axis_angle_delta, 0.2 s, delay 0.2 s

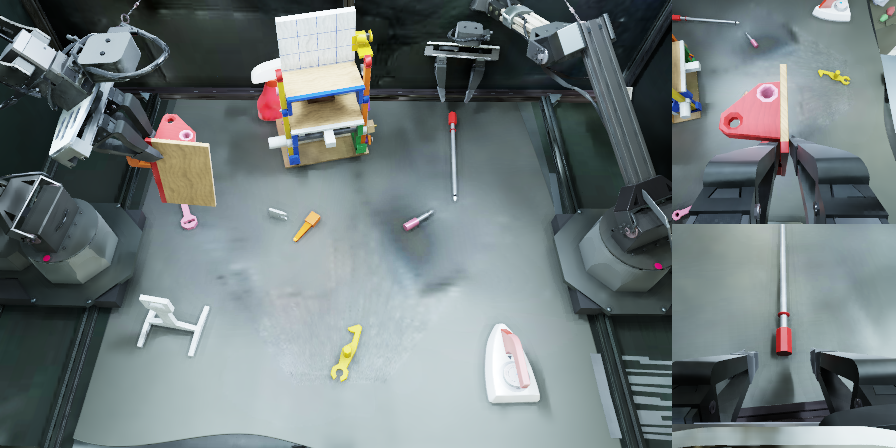R 386 -229 41, -69 6 -72, 9 100 0, 42. L -6 247 318, -1 -60 -80, -100 0 1, 5. Camera -428 0 810, 54 2 -84, 2 -100 -1

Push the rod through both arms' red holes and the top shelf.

right position: -1.0 0.0 -1.0; rotation: 0.37 -0.83 0.41 0.2; gripper: 4.2
left position: 0.0 0.0 0.0; rotation: 0.12 -0.81 0.57 0.1; gripper: 0.0
